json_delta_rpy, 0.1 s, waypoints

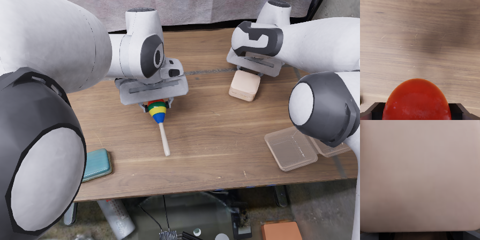R 720 -314 28, -12 9 -99, 46 89 3, 54. L 535 49 128, -35 -4 -94, 13 -99 0, 56. Camera 145 21 736, 48 -6 -87, -9 -100 1

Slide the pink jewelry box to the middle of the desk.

{"right": {"position": {"x": -59.3, "y": 19.6, "z": 0.5}, "rotation": {"roll": -0.6, "pitch": 2.4, "yaw": -17.7}, "grip": 0.70}, "left": {"position": {"x": 16.6, "y": 33.9, "z": 0.3}, "rotation": {"roll": 0.1, "pitch": 0.0, "yaw": 18.0}, "grip": 0.63}}
